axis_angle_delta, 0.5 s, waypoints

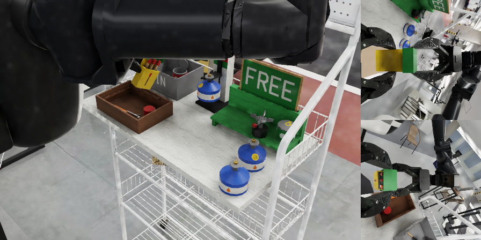R 339 -37 297, -20 85 -49, 87 -8 -49, 52. L 314 -31 252, -21 -95 -22, -87 8 48, 52. Camera -295 -693 720, 61 55 -57, 67 -75 0

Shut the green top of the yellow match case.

right position: -0.5 -0.7 -0.6; rotation: 0.87 -0.08 -0.48 21.0; gripper: 4.7
left position: -0.3 -0.5 -0.2; rotation: -0.86 0.12 0.50 11.4; gripper: 1.1
